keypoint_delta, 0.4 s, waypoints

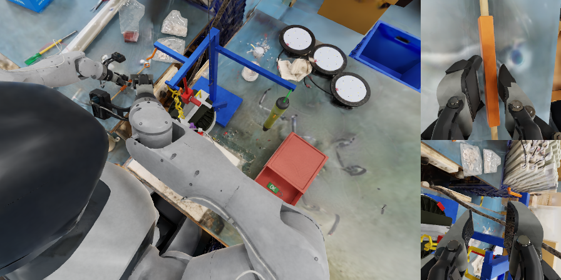R -194 509 336, -33 47 82, 15 -83 53, 32. L -439 963 629, 43 88 21, 79 -26 -55, 14. Camera 992, 0 95 31, 100 0 0

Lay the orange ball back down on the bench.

R500500500500503498501495503 L500503500509497491487504506
